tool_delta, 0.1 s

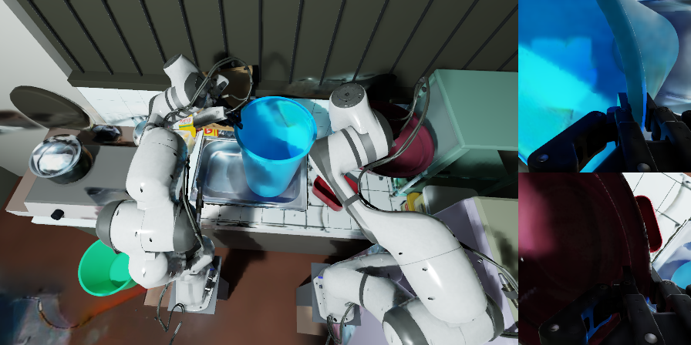R 306 727 455, 34 93 16, -85 37 -38, 19. L -82 812 625, 51 86 -5, -86 51 8, 18. Camera 1225, 0 89 46, 100 0 0

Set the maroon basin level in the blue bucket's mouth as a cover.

R501492499503501500481 L487517543503501502482
